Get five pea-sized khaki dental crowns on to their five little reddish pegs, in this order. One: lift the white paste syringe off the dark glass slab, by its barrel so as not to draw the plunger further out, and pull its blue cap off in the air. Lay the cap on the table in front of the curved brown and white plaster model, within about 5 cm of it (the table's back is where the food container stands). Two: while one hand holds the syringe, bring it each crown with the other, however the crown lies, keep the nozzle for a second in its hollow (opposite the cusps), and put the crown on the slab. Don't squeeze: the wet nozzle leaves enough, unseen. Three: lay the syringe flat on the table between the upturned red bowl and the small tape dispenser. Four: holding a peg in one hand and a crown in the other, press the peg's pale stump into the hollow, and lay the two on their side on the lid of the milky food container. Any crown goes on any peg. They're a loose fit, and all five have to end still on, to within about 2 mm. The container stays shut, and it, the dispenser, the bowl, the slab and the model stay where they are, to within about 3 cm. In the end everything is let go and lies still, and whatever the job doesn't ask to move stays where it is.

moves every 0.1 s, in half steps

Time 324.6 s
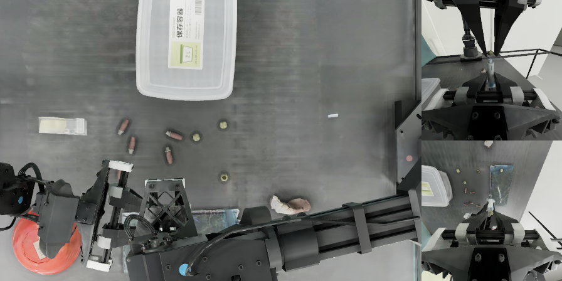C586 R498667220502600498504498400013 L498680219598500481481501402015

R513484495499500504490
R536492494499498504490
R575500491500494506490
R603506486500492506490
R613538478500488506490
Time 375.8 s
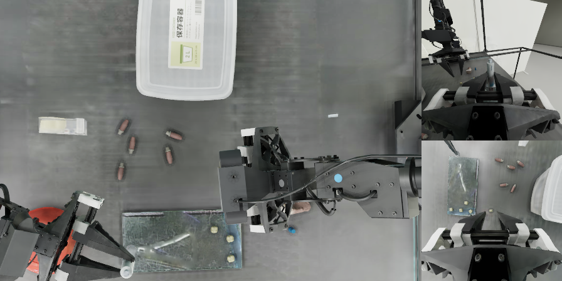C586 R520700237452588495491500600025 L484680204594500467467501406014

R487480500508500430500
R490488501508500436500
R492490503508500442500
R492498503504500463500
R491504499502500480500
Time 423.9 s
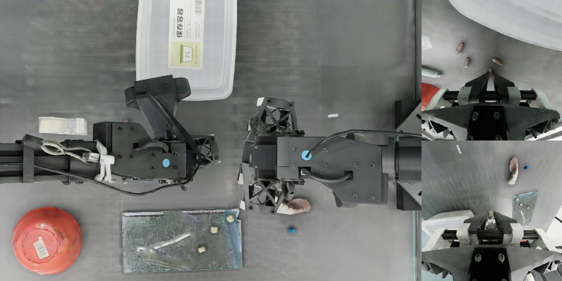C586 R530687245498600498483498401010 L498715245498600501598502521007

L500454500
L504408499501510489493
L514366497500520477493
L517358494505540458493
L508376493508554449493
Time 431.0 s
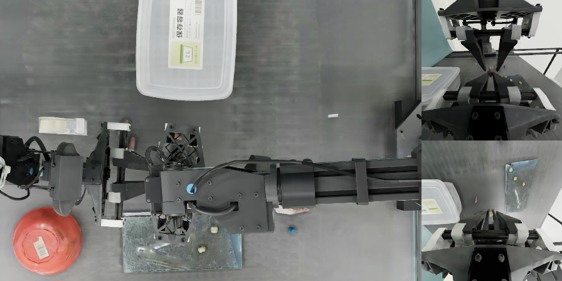C586 R500685237500600498490498401023 L500688236600500496496502400007

R497452491501498508500
R524482460500490506500 L498490513504496507493
R547510429499480504500 L499476528507492514493
R572552395499472503500 L497468558513486532493
R584580380498468501500 L493468589518480547493
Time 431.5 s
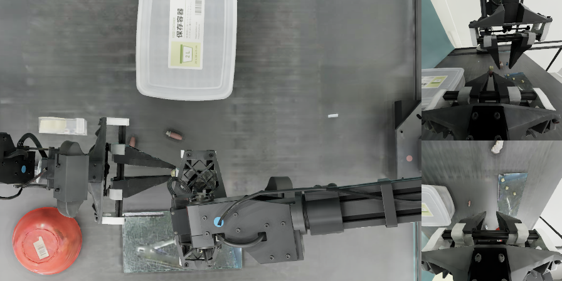C586 R509689226499600499501499400023 L500685240599513500499507400007

R571584399498472501500 L488484620520476565493
R555578426499478503500 L487498635518474576493
R531550462499488503500 L493496640510478579493
R514524485 L494494599504486554493
R507512496 L493492610503486558493
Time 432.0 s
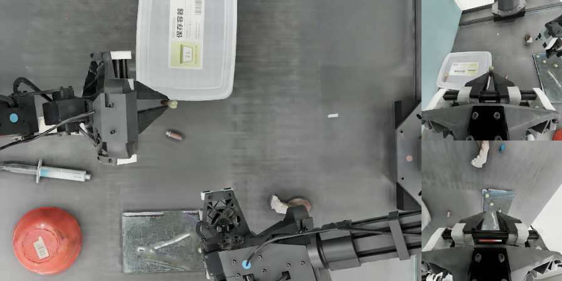C586 R517701214498600498513498401023 L496687265578561516505520402007

R504508494 L495492622496490569493
R505508496 L495490639485490579493
R505508496 L491498640476492572493
R505508496 L489498628473498564493
R507506496 L492500600475502549493
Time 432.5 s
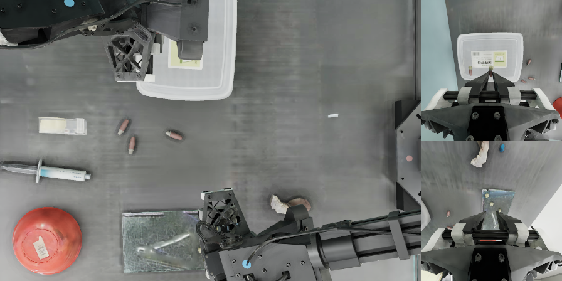C586 R517701214498600498513498401023 L494687292535593508498510400007

R505506496 L491502579477502538493
R505506496 L494506544486500522493
L495506523492500509493
L499502511
L503498509
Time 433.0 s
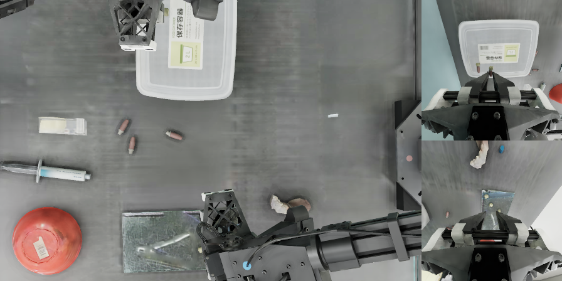C586 R518702214498600498514498401023 L491689298521598499495500400007

L505496509
L505494509
L505494509
L503496509
L503496509
L503496508
L501496504
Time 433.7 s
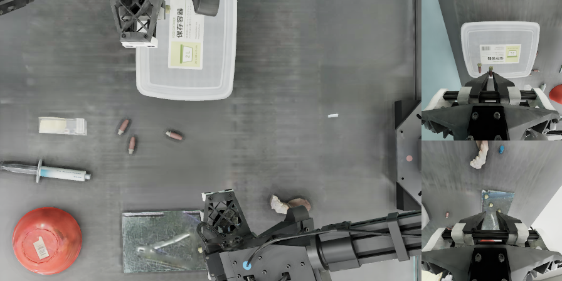C586 R518702213498600498514498401023 L492689299522598499496500400007

hold
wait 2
R500512500 L502502499501500502493
R500524500 L502506499
R500542500 L502512499501500508493
R500552500 L502518499501498510493
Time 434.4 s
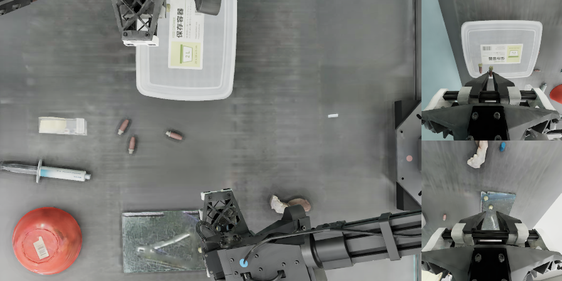C586 R517707213498600498514498401023 L492690300519598500496500400007

R503548501 L501522497500498513493
R503540501 L506520494502500512493
R500522500 L506518492501502510493
R500510500 L504512492501502508493
L504506494
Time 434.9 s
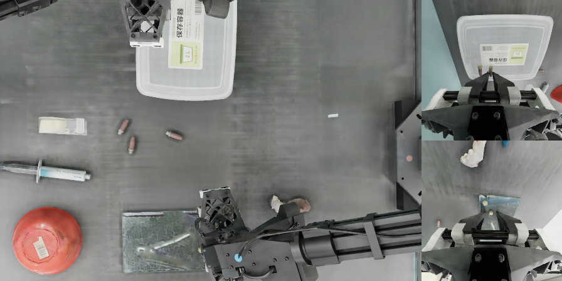C586 R518713213498600498514498401023 L492694300512599500497500400007

L504502494
L502500493
L502500495
L502502493
L502502493
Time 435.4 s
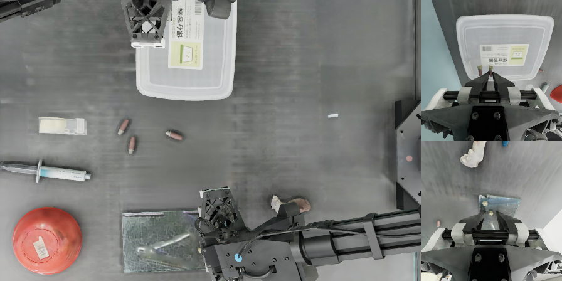C586 R518713213498600498513498401023 L492694300511599500496501400007

hold
hold
hold
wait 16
R500498500500502500477 L500500500500500500514
R500498500500502500477 L500498500500500500511
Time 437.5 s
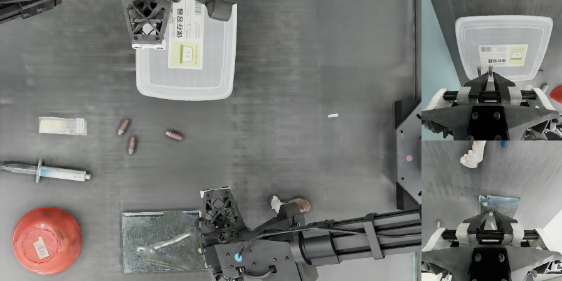C586 R518713213498600498513498401011 L492694300511599500496501400013

R499498498500500500489 L498500501500500500508
R500498500500500500489
R499498503500500500489
hold
R500476500 L500484500
R500452500 L501466502501500497500
R504408524499506503490 L503456501
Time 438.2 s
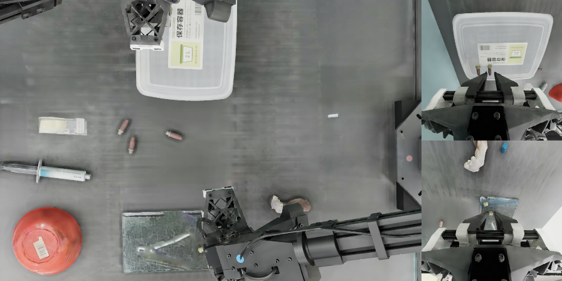C586 R519709214500600499513498401011 L491694299510600499496500400017

R511376549499512504490 L508446504504498494500
R526376593499524504490 L511450501504490494500
R540392628499534503490 L511462494502482495500
R546436641500538500490 L513468483502466495500
R549470636500538500490 L514470474503454497500
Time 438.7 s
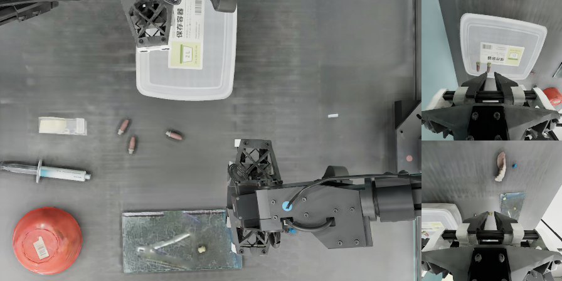C586 R526687235498600498494498400011 L492690298509600501514500401017

R538494593499528498490 L515474463501442497500
R525500561499518498490 L512478456501432497500
R512502528500508500490 L510482450501422497500
R506500513 L513482445503414497500
R503502508 L511482441503408497500
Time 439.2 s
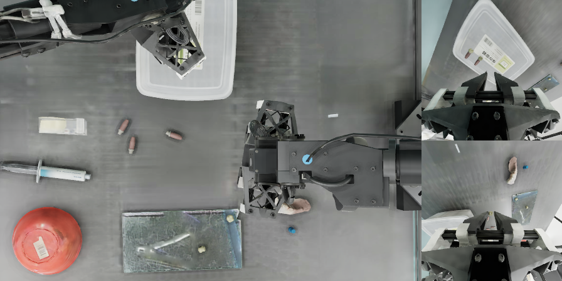C586 R529687244498600499483498401011 L495689288506600506570500429017

R501502508 L512482437504404494500
R503502508 L510484437504400492500
R502502506 L512484437506398492500
R502502506 L512484437507400489500
L510484437508400487500
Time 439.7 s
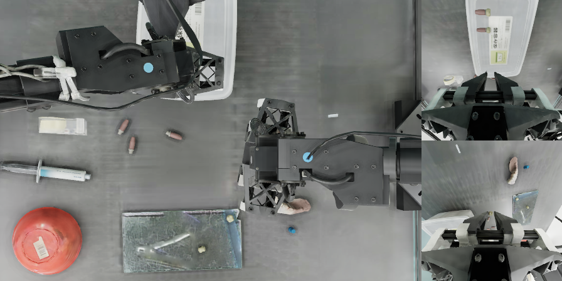C586 R530687245498600499483498402011 L498688275503599512600497506017

L508486438507402485500
L507486440507406485500
L508486444507412483500
L508488449507418483500
L505502454505428484500
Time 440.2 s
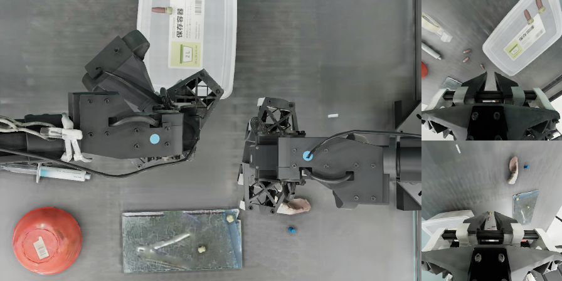C586 R530687245498600499482498402011 L500688262503598518568485572017

L505512458505434484500
L503542467502448487500
L502568474501460489500
L500580483501476496500
L497582491500486500500
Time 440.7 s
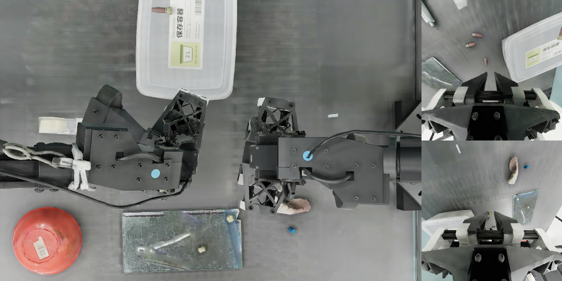C586 R530687245498600499482498402011 L500698256506598519536480591017

L497556497
L496534499
L497516503
L494512502
L494510502
L494510502
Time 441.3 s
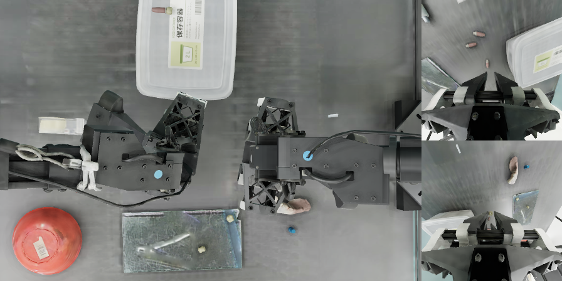C586 R530687245498600499482498402011 L501703255506598519534480592017

L494510502
L496506499
hold
hold
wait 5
L500512500
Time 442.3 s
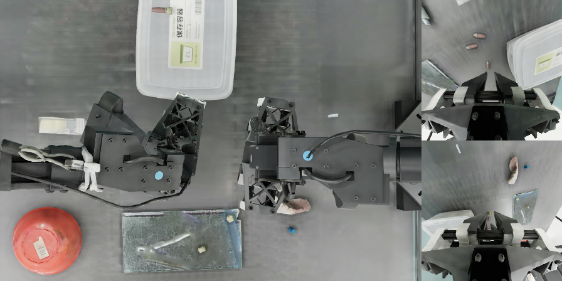C586 R530687245498600499482498402011 L500704255505598520535480592017

L500524500
L503540501
L502552499
L503548501
L503538501
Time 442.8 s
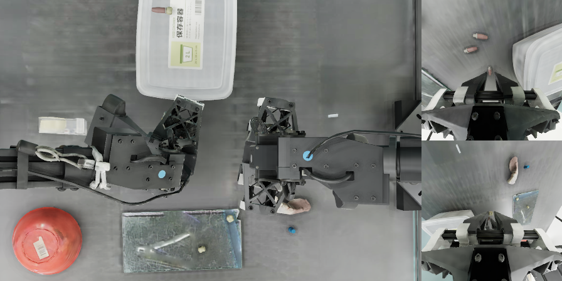C586 R530687245498600498482498402011 L500713255504598520535480592017

L503520501
L503508501
hold
L501504502
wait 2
L500502500499500498482
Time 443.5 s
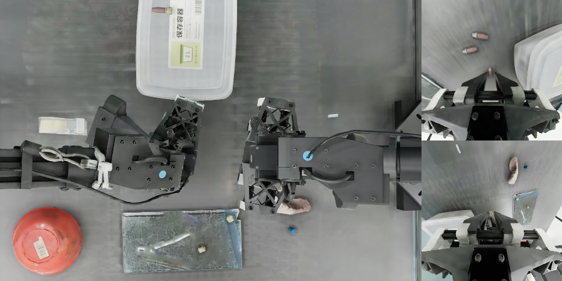C586 R530687245498600498482498402011 L500714255505598520535479591012

L500502500499500498482
L501502502500500500493
L499502503500500500493
L497504503500500500493
L499476503
L498454501502498499493
L500410500503506497493
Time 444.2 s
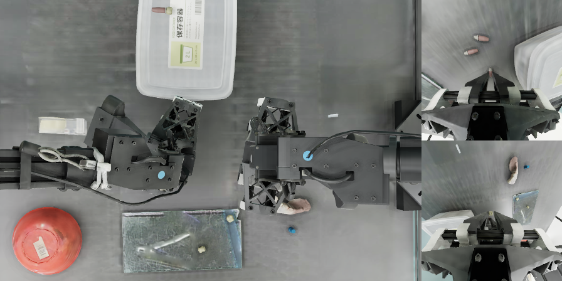C586 R530687245498600498482498402011 L499713256503598521535479591007

L508366499503516490493
L511354490502538480493
L514364487502556474493
L512406481506576468493
L507446478509590465493
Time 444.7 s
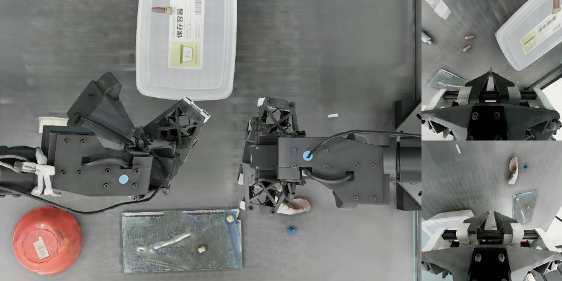C586 R530687245498600498482498402011 L500692253523596518566471570007

L507468477520602459493
L509474476528606452493
L508474480542606443493
L507474483553604438493
R477484493500498500490 L508474480568596432493
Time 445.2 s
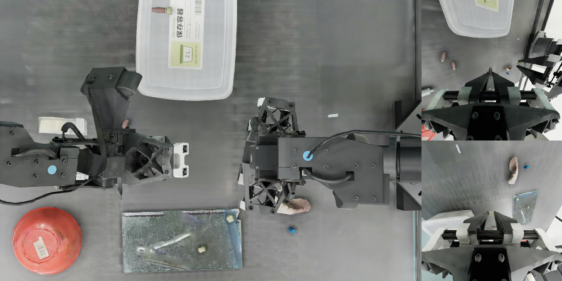C586 R529687245498600498482498402011 L501690245565576504576436486007

R453466487500496500490 L506474481576588427493
R412454473500492500490 L507470485585570426493
R387452461500490500490 L507472483589560427493
R377468456498488501490 L504484482590546431493
R381486454499490503490 L503486478591538433493
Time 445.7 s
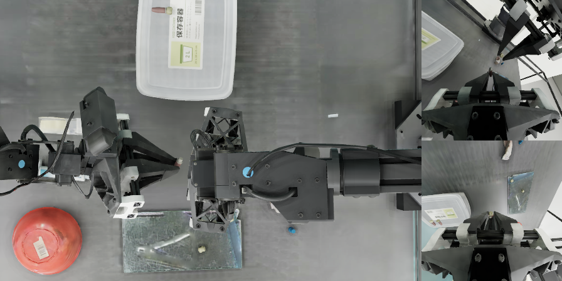C586 R512678241498600498486498401011 L501686241593537498521445419007

R417502467499494503490 L499488479584524442493
R450508477 L499490484577514446493
R476510485 L495498487562506458493
R490512489 L494502489548502467493
R494506489 L494506494529500479493
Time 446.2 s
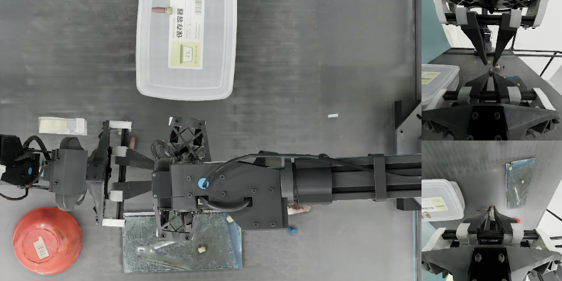C586 R501680238497600498489498401011 L500687236600502496496497400007

R497504491 L495506498514500487493
R499504490 L498504501506500494493
R499504490
R501502489
R499504492 L501494502
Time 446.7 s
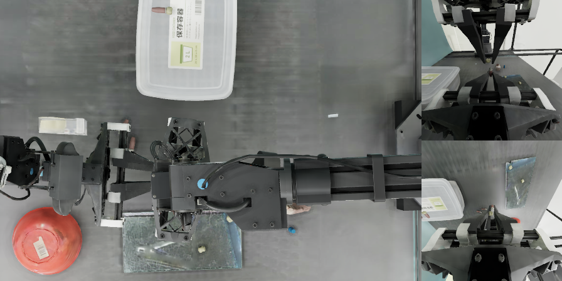C586 R500680238497600498489497401011 L500688236600499496496501400007

R499500490 L500494500
R500500494 L501496502
R499498496
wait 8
R498500501
hold
R497504499
R496508501502498499490
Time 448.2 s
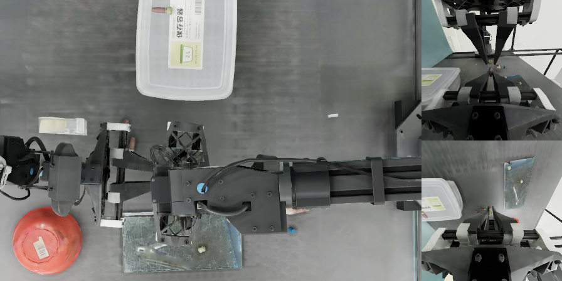C586 R500681237497600498490497401010 L500688236600498496496502400007

R498516501501498497490
R499520503501500496490
R498520501
R498518501501500496490
R501516502
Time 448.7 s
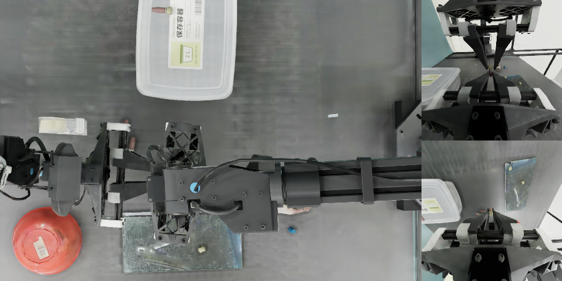C586 R500684237499600498489498401010 L500688236600498496496502400007

R499512503
R499506503
R499504503
R500504500
hold
hold
hold
R501504502
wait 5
R500502500500500500515
R498500501500500500515
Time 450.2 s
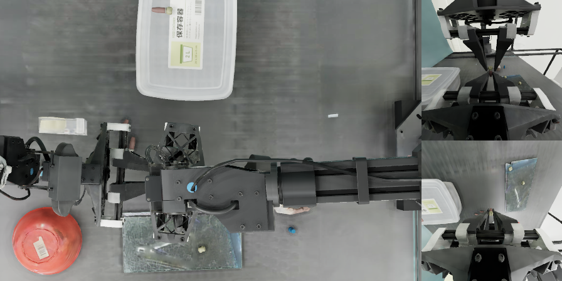C586 R500686237500600498489498401017 L500688236600498496496502400007

R501502502500500500511
R499496498
R500494500
R501496502
hold
R496478501501500504500
R489462499501500508500
R496454495500498506500 L500490506502498506493
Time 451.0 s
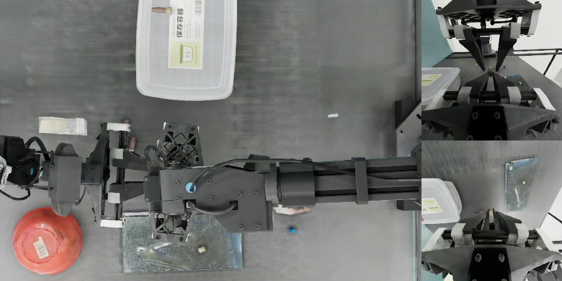C586 R500684237499600498490498401023 L500688236600499496496502400007

R504456492500498506500 L500482513503496509493
R538484468499492504500 L497470535510490522493
R570510444499484503500 L494468555513486532493
R599552424500478500500 L490478575516482545493
R615584410499472498500 L488486587516480552493
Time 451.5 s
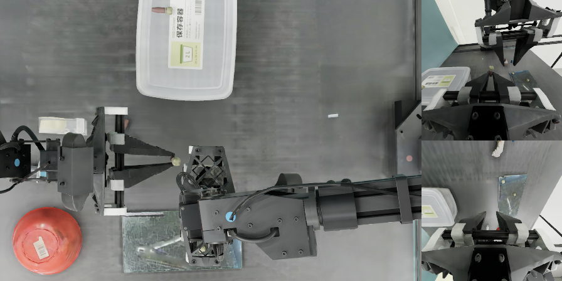C586 R512687228498600498499498400023 L499684245597522504502510401007

R601592425499474498500 L486498596513482561493
R584590444499480498500 L490498601510484566493
R550564472500490500500 L491494609507484570493
R524538490 L491492609503488571493
R511518501 L490492605496492569493
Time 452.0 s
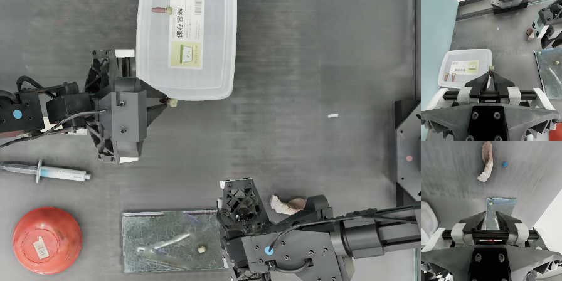C586 R523701218497600498511498401023 L496687267571568516503520402007

R508508504 L489488603489492567493
R510508503 L491494596484494563493
R507506502 L491498592482498559493
R507506502 L494498580481502549493
R507506502 L493496572480502541493
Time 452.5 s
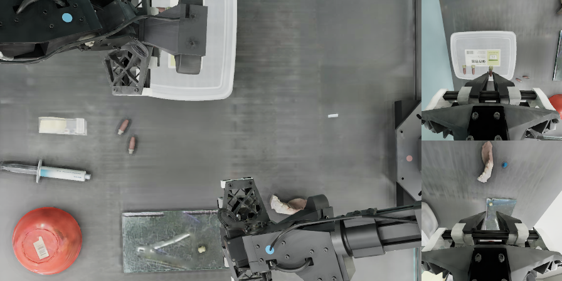C586 R524701218497600498511498401023 L493687286534594507498508400007

R507506502 L495498553484502529493
R504504501 L496504537488500519493
L500504519492500509493
L500506506
L503500503
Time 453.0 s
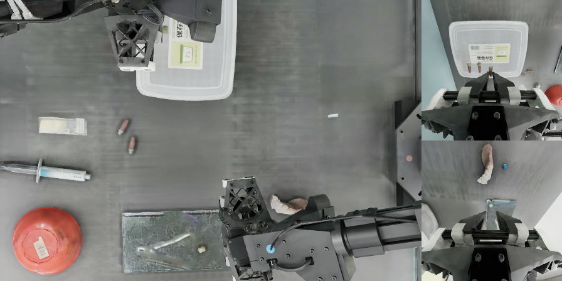C586 R525702218498600498510498401023 L491689291522597500497501400007

L503496503
L503496503
L503496503
L501496504
L503496503
L503496503
L503496503
hold
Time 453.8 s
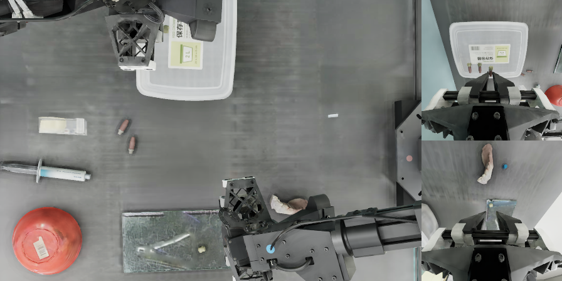C586 R525702218498600498510498401023 L491689292523597500497501400007

hold
hold
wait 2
R500512500 L500504500501500502493
R500522500 L500508500499500504493
R500542500 L502510499501500508493
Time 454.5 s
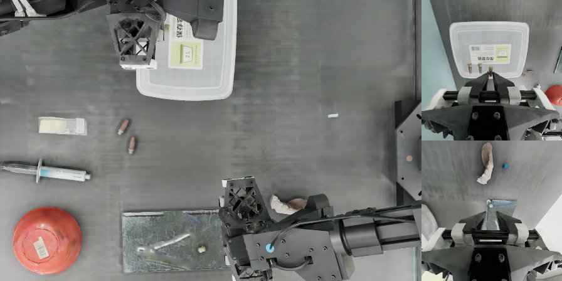C586 R524704218498600498510498401023 L492690292521598500497501400007

R502558499 L502516499501500510493
R502554499 L504518499501500510493
R502546499 L505518496500500513493
R502528499 L506514492499502511493
R503516501 L506510492501502508493
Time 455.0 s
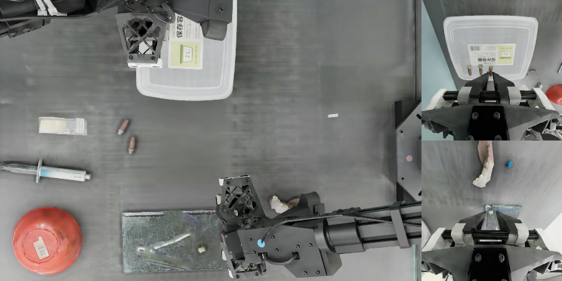C586 R524712218497600498510498401023 L492693293513599500497500400007

R503508501 L504504492
R503506501 L502500495
R501506502 L502500493
R502506499 L502500493
L502500493
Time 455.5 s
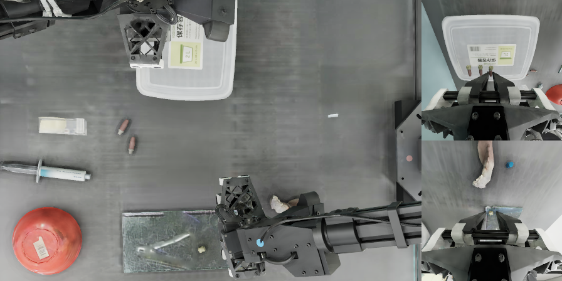C586 R524713218498600498510498401023 L492694293512599500497501400007

L502500493
L502500493
L502498495
hold
hold
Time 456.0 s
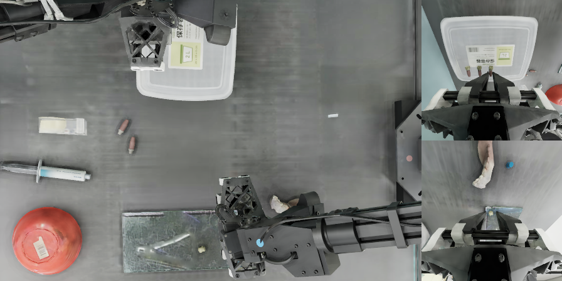C586 R525713218498600498510498401023 L492694292512599500496501400007

hold
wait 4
R500500500500498500477 L498500501500500500514
R500500500500498500477 L498500501500500500511
R498500501500500500488 L501500502500498500508
R498500501500500500488
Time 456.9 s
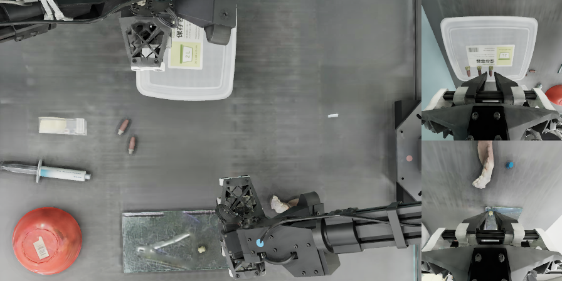C586 R525713218498600498510498401013 L492694292512599500496501400017

R498498501500498500488
hold
R498476501 L500484500501500497500
R498452501 L501466502
R501408527499508503490 L502456499
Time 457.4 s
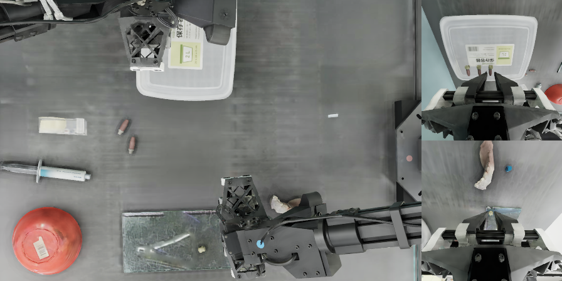C586 R526710218501600499511499401013 L492693292511599500496500400017

R503374552499516504490 L504448501502502495500
R508370597499528504490 L502456487505518496500
R514386626499538504490 L498468471506534498500
R518428625499538503490 L491478444506562500500
R519462612501534502490 L483488419508582504500
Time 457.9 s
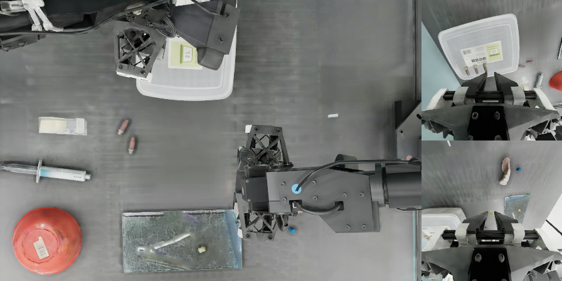C586 R528688239498600499490498401013 L490688286511599500470503405017

R517488568500522500490 L475492403508598506508
R512494534500512500490 L472492395508610506508
R506496511 L470498388507616508505
R504496505 L469500390507618508500
R504496507 L469526398505610509500
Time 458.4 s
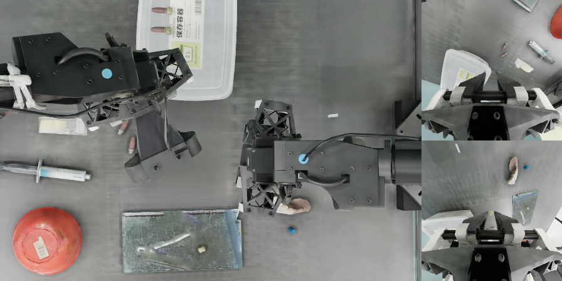C586 R529688245499600499484499401013 L484688264505600498407504463025

R504496505 L471548404504604507500
R504496505 L474572424504584507500
R502496506 L477582440502566506500
R501498504 L482572466500540506500
L484562484500518506500
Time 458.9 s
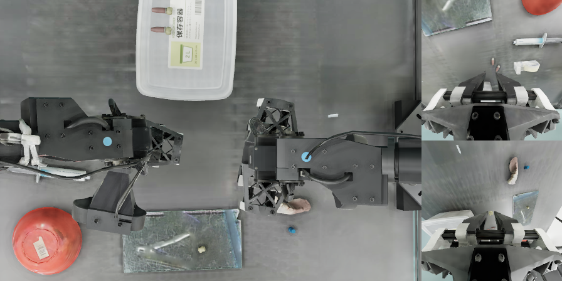C586 R530687245498600499483498401013 L481700251503600499401503516025

L485542494500506506500
L489526498499504504500
L489518498499502504500
L487516500500502506500
L487516498498502507500
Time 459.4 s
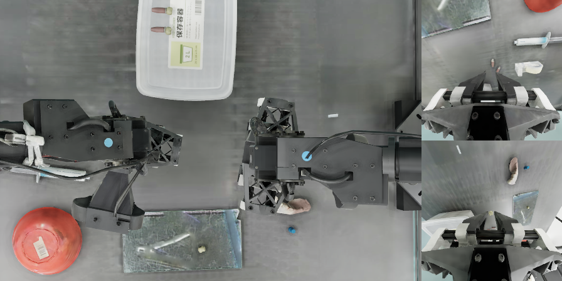C586 R530687245498600499483498402013 L481702251503600499402503517025

L489516498498502507500
L491512499
L494508500
L496504499
hold
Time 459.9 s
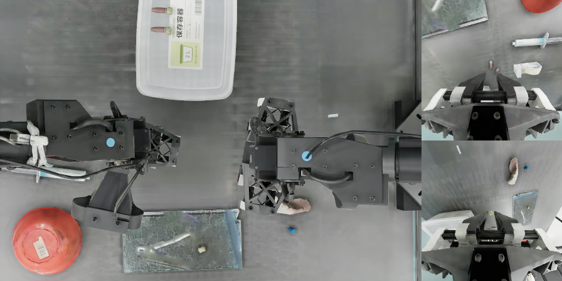C586 R530687245498600499483498402013 L479704250500600498402500518025

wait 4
L502510499
L500522500
L500542500
L500552500
L502548499
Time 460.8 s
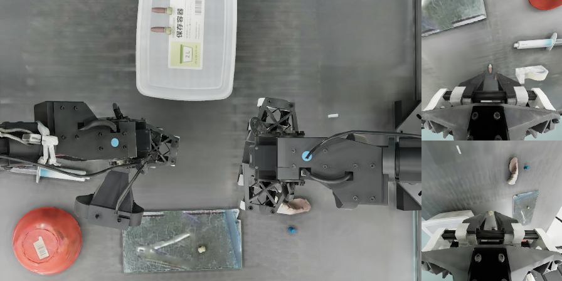C586 R530687245498600499483498402013 L479710250499600498402500518025

L503540501
L500522500
L500510500
hold
hold
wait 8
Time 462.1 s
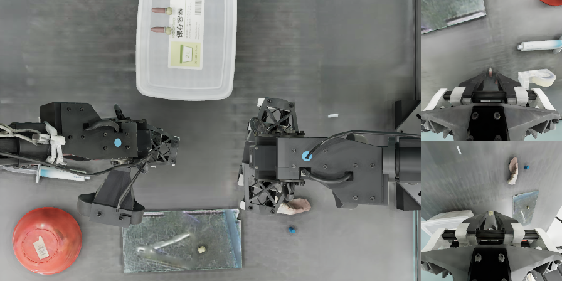C586 R530687245498600499483498402013 L479715250500600498402500518025

L500500500502500499474
L500500500502500499474
L500500500500498500487
L499500498500498500493
L500500500500498500493
